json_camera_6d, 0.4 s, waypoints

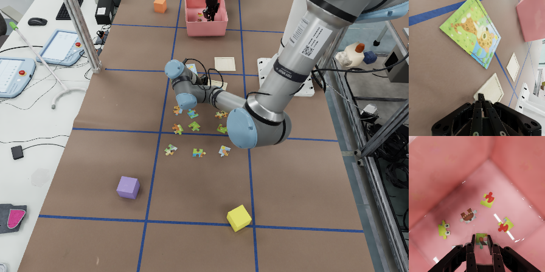R 39 -726 1713, -3 56 83, 63 -63 45, 35. L 1 -224 1364, 40 13 91, 59 -79 -14, 4. Camera 1017, 2 -56 -82
{"right": {"position": [0.039, -0.726, 1.713], "rotation": [-0.777, -0.531, 0.338, 0.629, -0.633, 0.452], "gripper": 0.035}, "left": {"position": [0.001, -0.224, 1.364], "rotation": [-0.700, -0.597, 0.393, 0.594, -0.792, -0.144], "gripper": 0.004}}

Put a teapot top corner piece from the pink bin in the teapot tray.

{"right": {"position": [0.039, -0.728, 1.713], "rotation": [-0.776, -0.531, 0.341, 0.631, -0.634, 0.447], "gripper": 0.034}, "left": {"position": [0.001, -0.221, 1.364], "rotation": [-0.705, -0.589, 0.395, 0.590, -0.796, -0.133], "gripper": 0.005}}
